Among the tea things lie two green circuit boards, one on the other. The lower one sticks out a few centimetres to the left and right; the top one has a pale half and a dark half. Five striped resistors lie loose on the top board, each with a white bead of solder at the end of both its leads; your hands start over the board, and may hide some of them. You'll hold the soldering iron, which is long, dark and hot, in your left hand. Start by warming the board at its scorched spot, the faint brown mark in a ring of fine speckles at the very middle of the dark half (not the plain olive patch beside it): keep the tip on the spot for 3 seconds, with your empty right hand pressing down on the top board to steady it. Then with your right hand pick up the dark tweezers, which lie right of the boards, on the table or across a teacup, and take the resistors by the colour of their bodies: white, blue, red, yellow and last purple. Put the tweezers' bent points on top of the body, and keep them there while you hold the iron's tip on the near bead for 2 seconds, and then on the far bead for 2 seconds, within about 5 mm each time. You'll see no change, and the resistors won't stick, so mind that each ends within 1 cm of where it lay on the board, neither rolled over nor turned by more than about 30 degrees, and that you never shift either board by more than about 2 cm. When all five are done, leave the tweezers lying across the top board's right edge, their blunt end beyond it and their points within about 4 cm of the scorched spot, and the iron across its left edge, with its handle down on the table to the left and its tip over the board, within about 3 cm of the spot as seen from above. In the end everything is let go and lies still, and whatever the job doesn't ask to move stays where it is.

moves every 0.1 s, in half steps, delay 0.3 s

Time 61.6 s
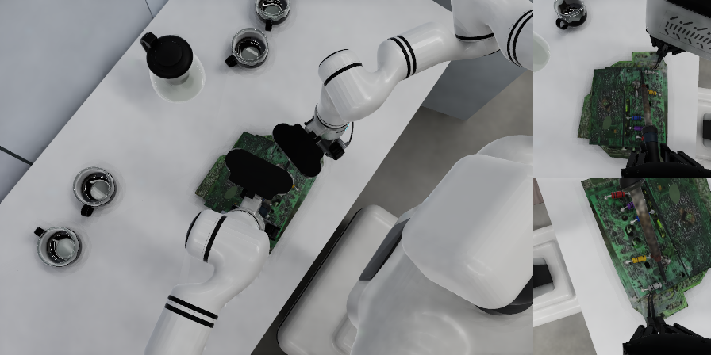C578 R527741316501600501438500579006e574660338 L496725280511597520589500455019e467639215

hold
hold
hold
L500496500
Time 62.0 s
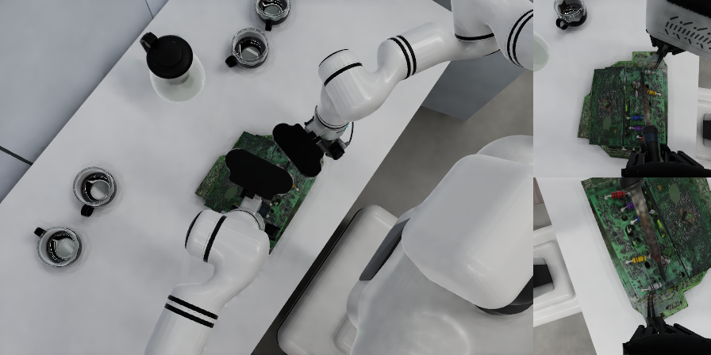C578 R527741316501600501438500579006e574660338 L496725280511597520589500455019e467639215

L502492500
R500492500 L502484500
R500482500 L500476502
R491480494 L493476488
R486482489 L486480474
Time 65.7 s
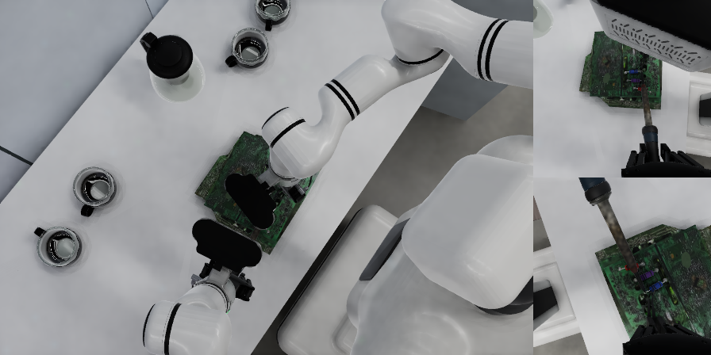C578 R509742297501600501438500579006e550650327 L485724256511597520589500455018e467635187

hold
hold
hold
hold
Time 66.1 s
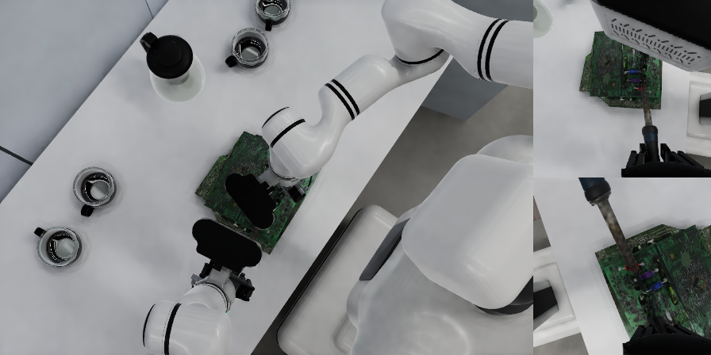C578 R509742297501600501438500579006e550650327 L485724256511597520589500455018e467635187

hold
hold
hold
hold
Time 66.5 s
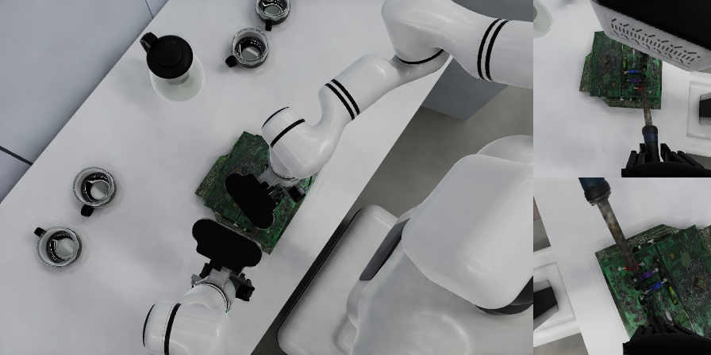C578 R509742297501600501438500579006e550650327 L485724256511597520589500455018e467635187

hold
hold
hold
L500494500
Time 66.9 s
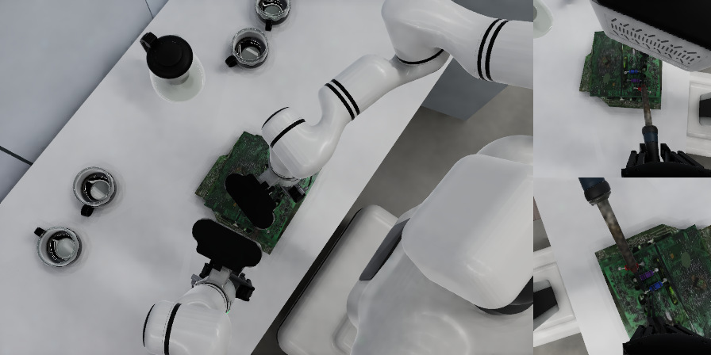C578 R509742297501600501438500579006e550650327 L485724256511597520589500455018e467635187

L500486500
L494484499
L486486499
L472490506
L464494512
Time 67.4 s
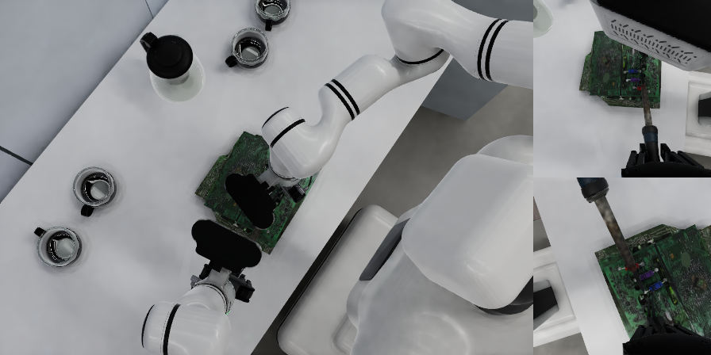C578 R509742297501600501438500579006e550650327 L485723255511597520589500455018e467634187

L474494512
L484498515
L485502519
L485502519
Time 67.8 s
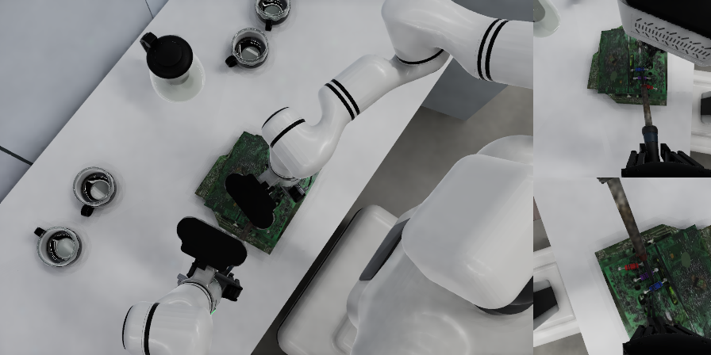C578 R509742297501600501438500579006e550650327 L480722256511597520589500455018e466633188

L495500513
L500502510
L502506509
L501510506
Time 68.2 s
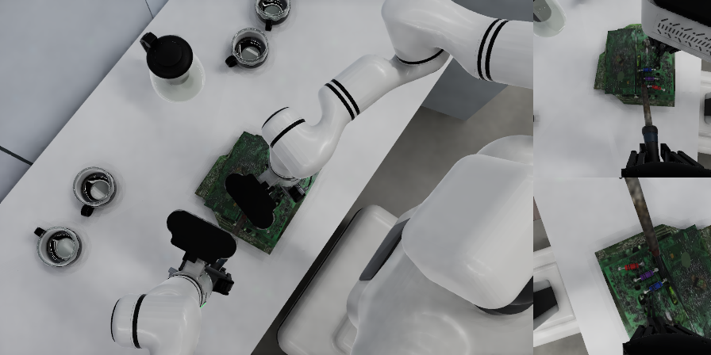C578 R509742297501600501438500579006e550650327 L477723259510597520589500455018e466633190

L501512504
L501506502
L502504500
L500506500
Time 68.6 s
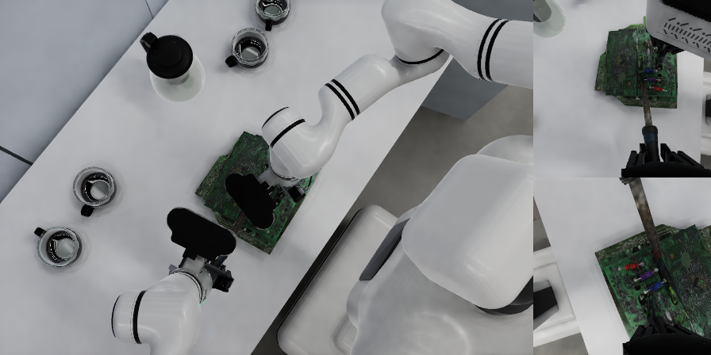C578 R509742297501600501438500579006e550650327 L477724260510597520589500455018e466634191

L500506500
hold
hold
hold
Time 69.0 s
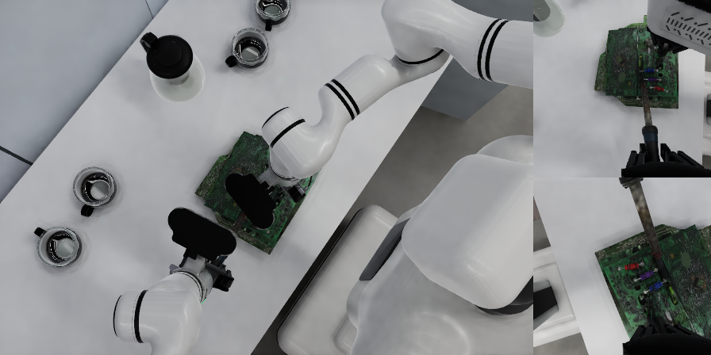C578 R509742297501600501438500579006e550650327 L477725260510597520589500455018e466635191

hold
hold
hold
hold
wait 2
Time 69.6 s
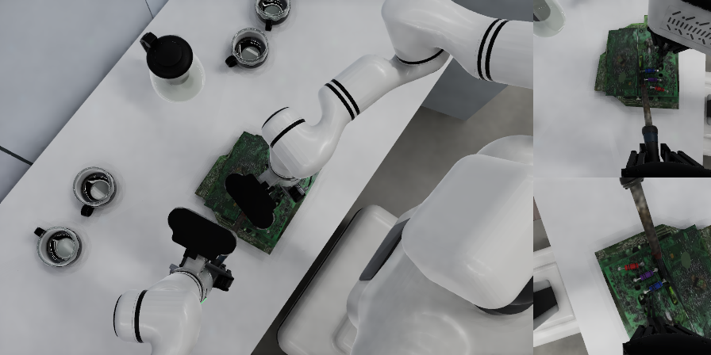C578 R509742297501600501438500579006e550650327 L477725260510597521589500455018e466635191

hold
hold
hold
hold
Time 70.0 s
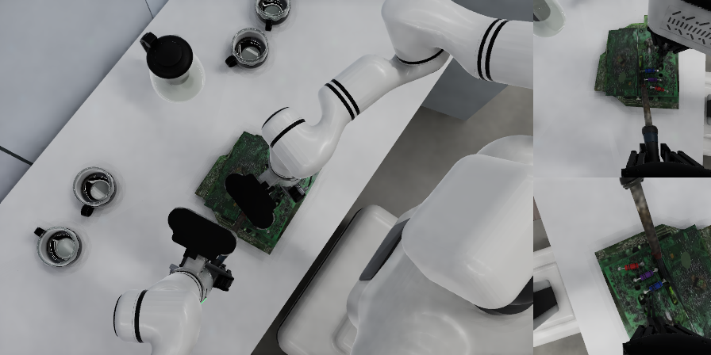C578 R509742297501600501438500579006e550650327 L477725260510597521589500455018e466635191

hold
hold
hold
hold
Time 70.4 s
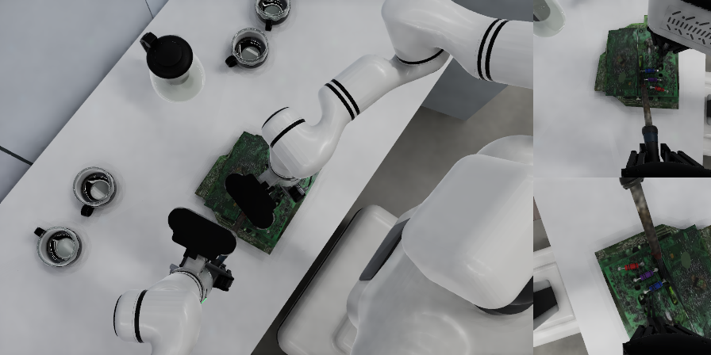C578 R509742297501600501438500579006e550650327 L477725260510597521589500455018e466635191

hold
hold
hold
hold
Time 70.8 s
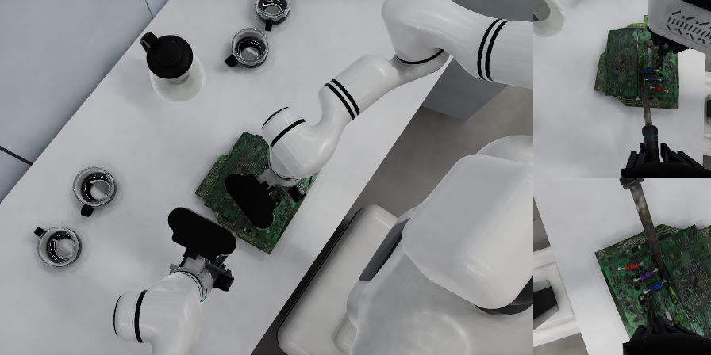C578 R509742297501600501438500579006e550650327 L477725260510597521589500455018e466635191

hold
hold
L500496500
L500492500
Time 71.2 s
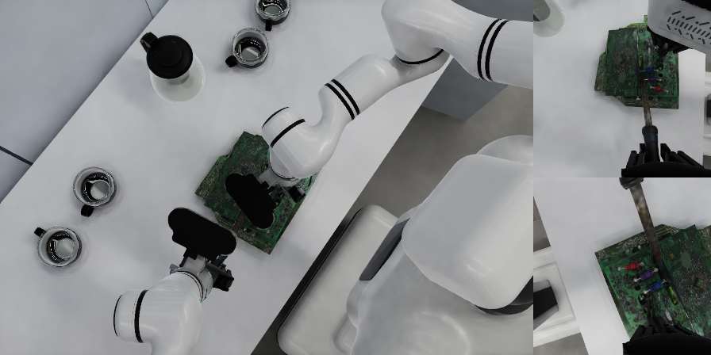C578 R509742297501600501438500579006e550650327 L477726260510597521589500455018e466635191

R500490500 L500484500
R500482500 L501476502
R498478491e488480507 L498472491
R497480485e485478505 L496472472
R492484471 L506480448
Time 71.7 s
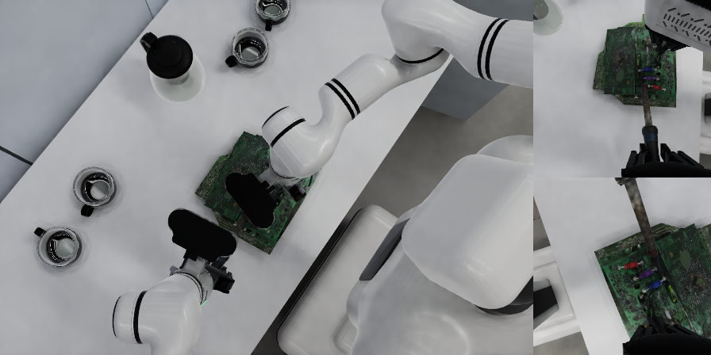C578 R509740297501600501438500579006e549649328 L477724259511597520589499455018e466633189

R494490464 L514486442
R497494460 L515492446
R498500465 L514498460
R497504469 L515502473
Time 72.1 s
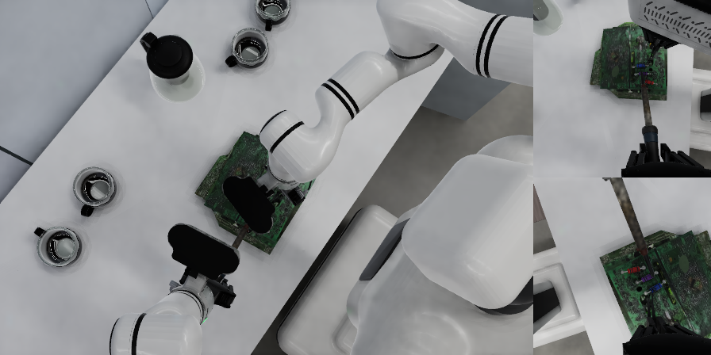C578 R508737293501600501439499579006e547647327 L479720250511597520589499454018e467630182

R498504473e485488486 L515502481
R499502479e485484492 L511502486e512510482
R496504489 L507506496e508516492
R497508497 L505510505
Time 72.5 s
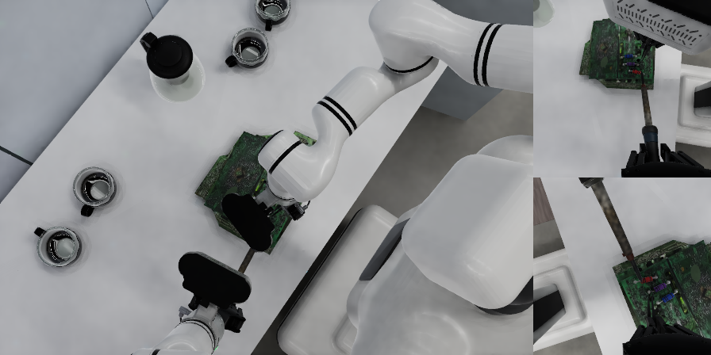C578 R508738287501600501439500579006e545647323 L483720243511597520589499455018e470629175

R501508496 L504510507
R501510494 L501510504
R501512496e492490498 L499510504
R501508496e492486500 L499506504
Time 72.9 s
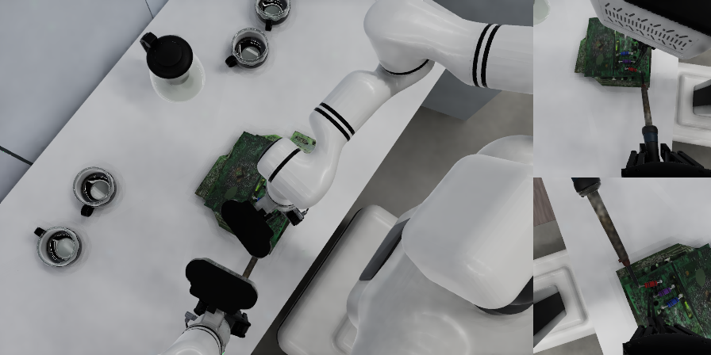C578 R508739286501600501438499579006e543645322 L484722242511597520589500454018e471631174

R497502497 L499504504
R498504500 L497504503
R500504498 L497504503
R501504496 L499502504
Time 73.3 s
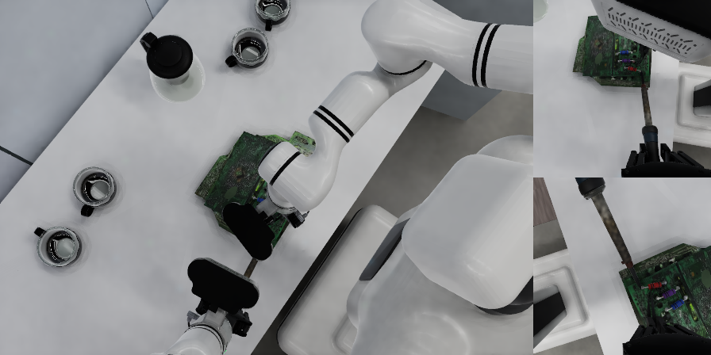C578 R508741286501600501438500579006e542645322 L484724242511597520589500455018e472632174

R501504496e494490501
Re494490501
L499498504
L499498504
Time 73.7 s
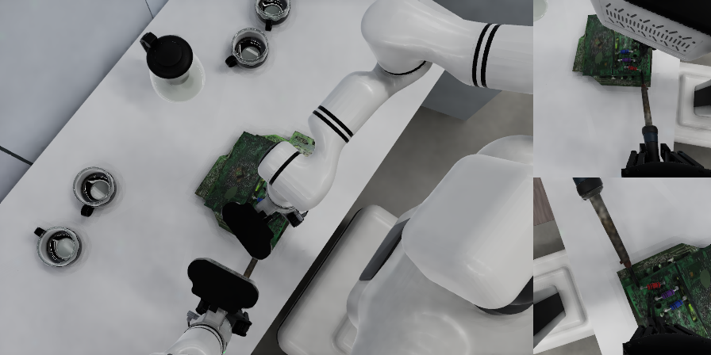C578 R508742286501600501438499579006e542644322 L484724242511597520589500455018e472633174

hold
hold
hold
hold
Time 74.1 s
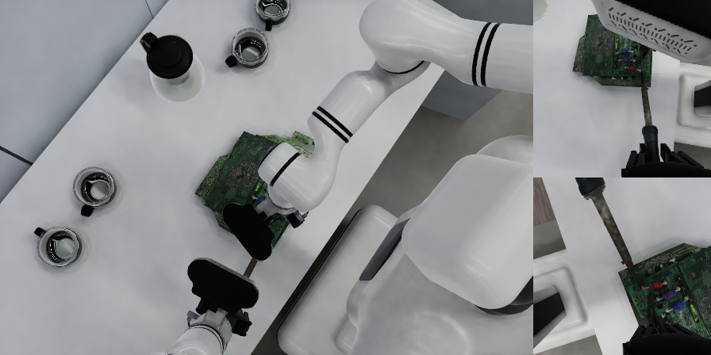C578 R508741285501600501438500579006e542643322 L484724242511597520589500455018e472633174

hold
hold
hold
hold
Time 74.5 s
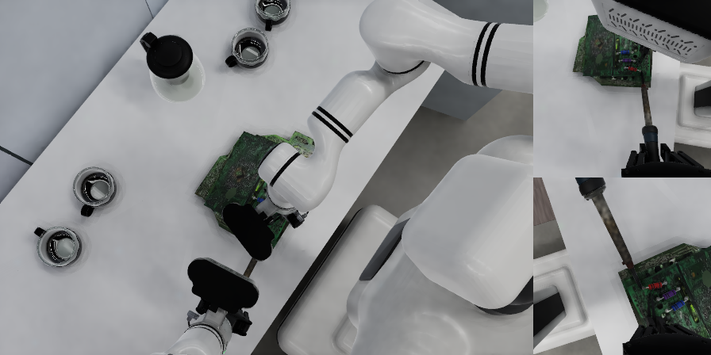C578 R508741285501600501438500579006e542643322 L484724243511597520589500455018e472633174

hold
hold
hold
hold
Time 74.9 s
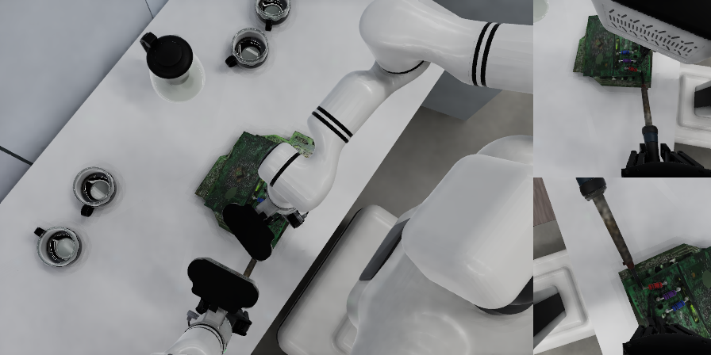C578 R508741285501600501438500579006e542643322 L484724243511597520589500455018e472633174

hold
hold
hold
hold
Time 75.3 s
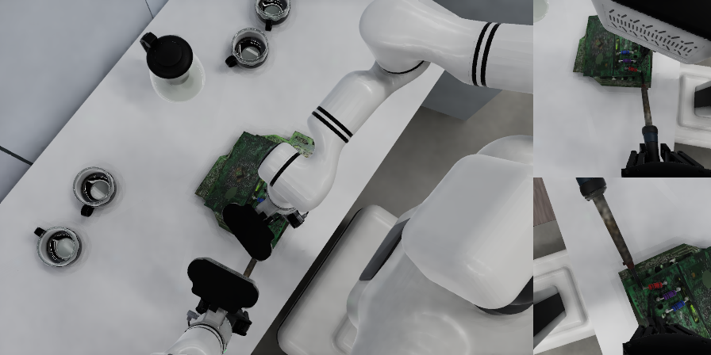C578 R508741285501600501438500579006e542643322 L484724243511597520589500455018e472633174

hold
hold
hold
L500494500
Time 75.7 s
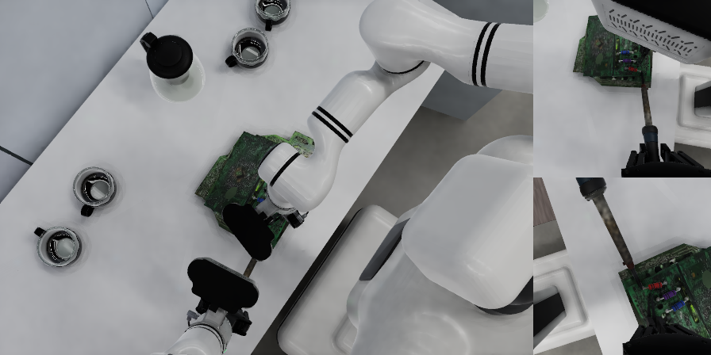C578 R508741285501600501438500579006e542643322 L484724243511597520589500455018e472633174

L500488500
L492488498
L486490497
L474494506
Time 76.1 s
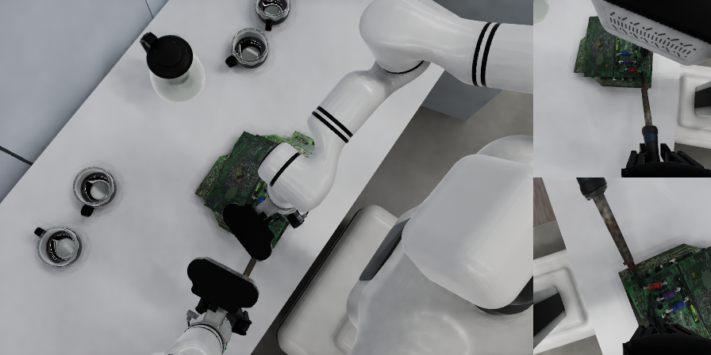C578 R508741285501600501438500579006e542643322 L484723243510597521589500455018e471632174

L470496515
L478496513
L489502514
L490506516
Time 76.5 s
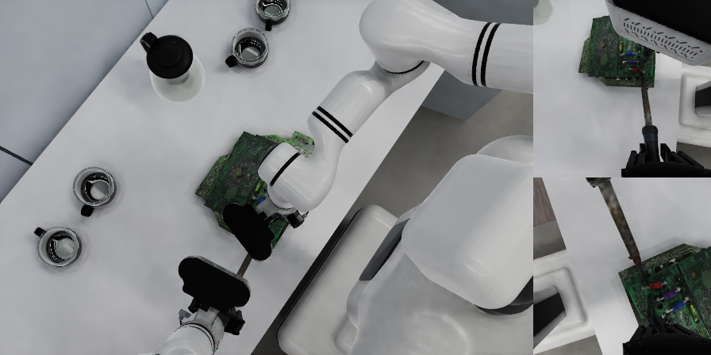C578 R508741285501600501438500579006e542643322 L479721244510597520589500455018e470631175

L492506519
L495504511
L501506506
L503510503
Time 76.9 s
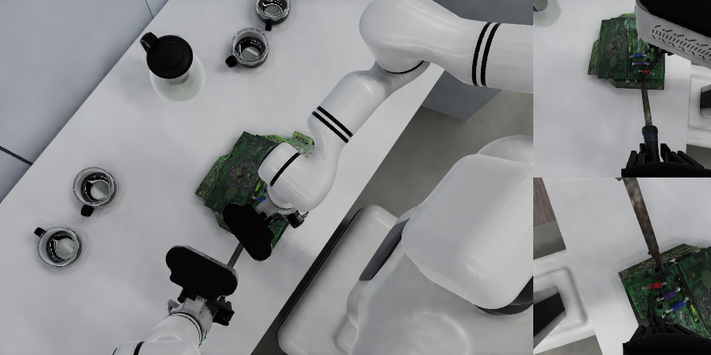C578 R508741285501600501438500579006e542643322 L477722248510597521589500455018e469631178

L502514500
L500516500
L500510498
L503508497
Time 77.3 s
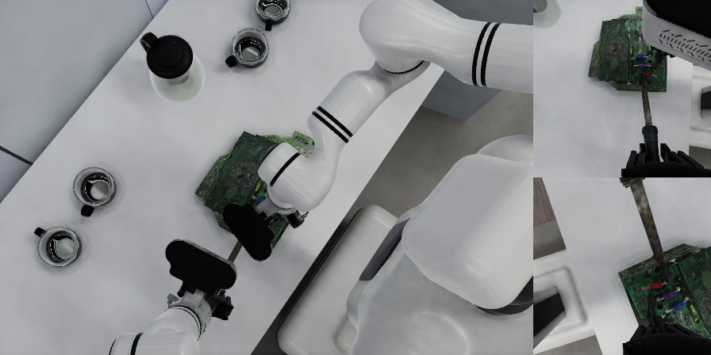C578 R508741285501600501438500579006e542643322 L477723249510597521589500455018e469632180

L501508496
L501508496
L501506496
L501506496
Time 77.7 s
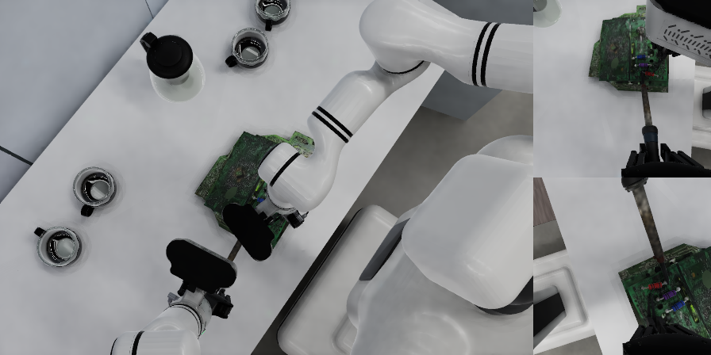C578 R508741285501600501438500579006e542643322 L477724249510597521589500455018e469633180

L501506496
L501504496
hold
hold
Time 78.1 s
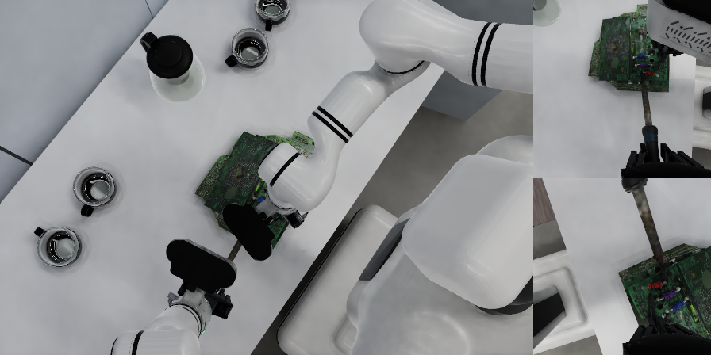C578 R508741285501600501438500579006e542643322 L477725249510597521589500455018e469633180

hold
hold
hold
hold
hold
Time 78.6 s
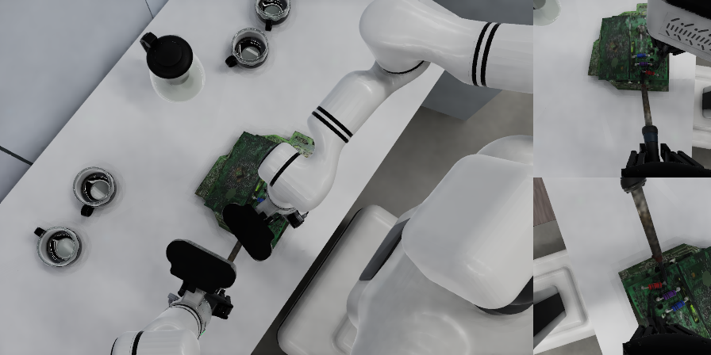C578 R508741285501600501438500579006e542643322 L477725249510597521589500455018e469634180

hold
hold
hold
hold
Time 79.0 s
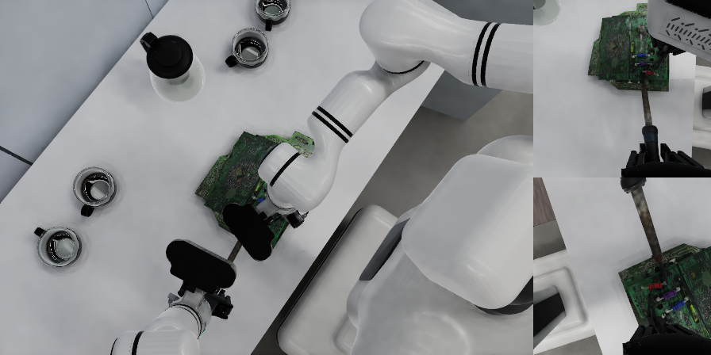C578 R508741285501600501438500579006e542643322 L477725249510597521589500455018e469634180

hold
hold
hold
hold
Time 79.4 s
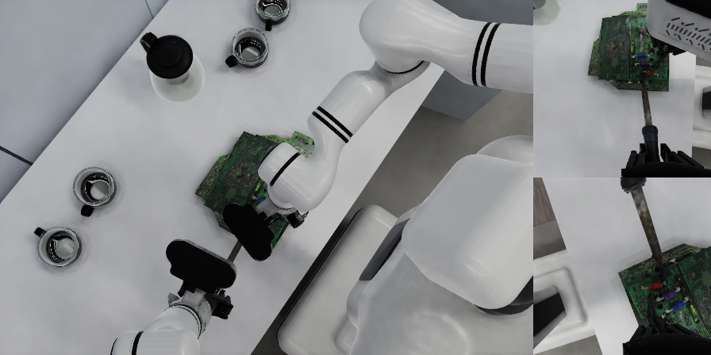C578 R508741285501600501438500579006e542643322 L477725249510597521589500455018e469634180

hold
hold
hold
hold
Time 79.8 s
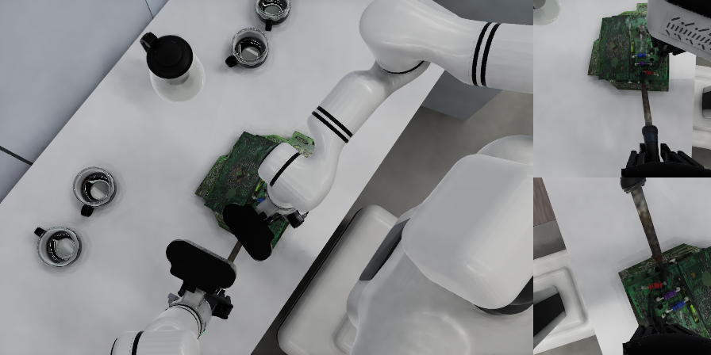C578 R508741285501600501438500579006e542643322 L477725249510597521589500455018e469634180

hold
hold
L500496500
L500492500
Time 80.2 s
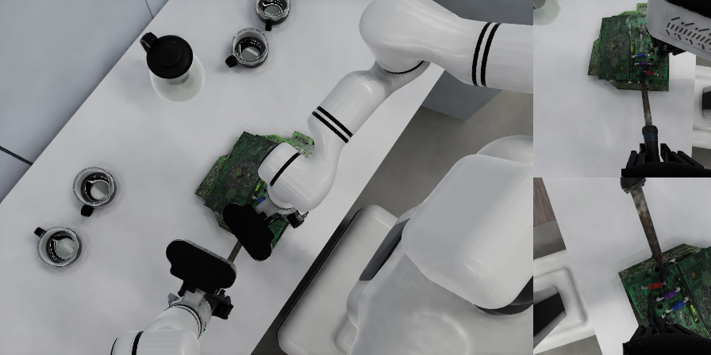C578 R508741285501600501438500579006e542643322 L477725249510597521589500455018e469633180

R500490500 L500484500
R500482500 L499476504
R504480507 L501474506
R509482514e499478522 L505474505
R525486535e512480544 L527480517
